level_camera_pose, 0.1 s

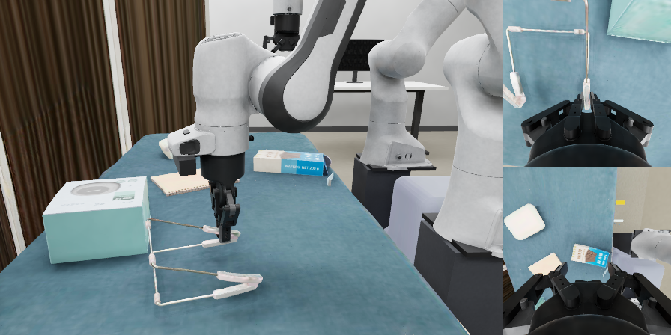R 104 57 1161, -1 100 0, 100 1 2, 85. L -50 310 591, -1 100 5, -32 -5 95, 13. Camera 360, 0 31 95, 100 0 0
R526514540499600500600501502085 L487577398499600505468495595013

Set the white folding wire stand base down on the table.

L486580398498600505468495595000
